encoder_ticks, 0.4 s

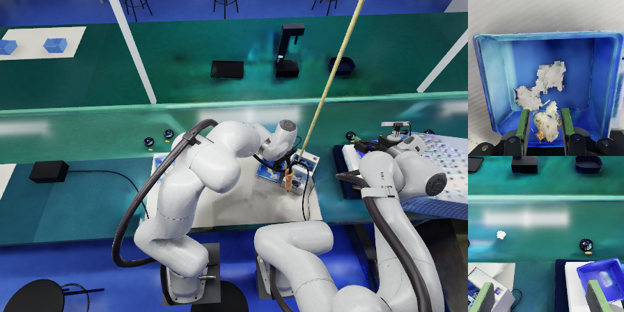R joints 3 -57 -57 -152 -1 154 -53, 352 -546 390, 84 1 -55, 1 -100 0, 86. L joints -31 29 -16 -113 10 140 -115, 417 -247 64, -2 -1 -100, 90 -44 -2, 31. Camera -178 6 1176, 52 -3 -85, -6 -100 0
2081,1404,1396,313,2034,3800,1443,86,1693,2375,1869,759,2163,3638,736,31

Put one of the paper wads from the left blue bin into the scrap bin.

2081,1404,1396,313,2034,3800,1443,86,1682,2407,1884,759,2192,3678,716,5
